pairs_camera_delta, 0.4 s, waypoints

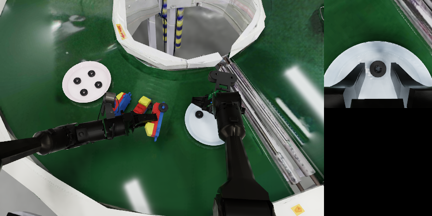R 180 -6 792, 10 2 99, 97 22 -11, 37. L -22 31 667, 95 -18 24, -18 29 94, 31. Camera 748, -1 -43 -90

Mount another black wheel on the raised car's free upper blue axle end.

R: position x=+0 y=+5 z=+11 rotation rx=-0.3 ry=+0.8 rz=+0.6 grip=-1 | L: position x=+0 y=+0 z=+0 rotation rx=-0.1 ry=+0.7 rz=+0.3 grip=-31
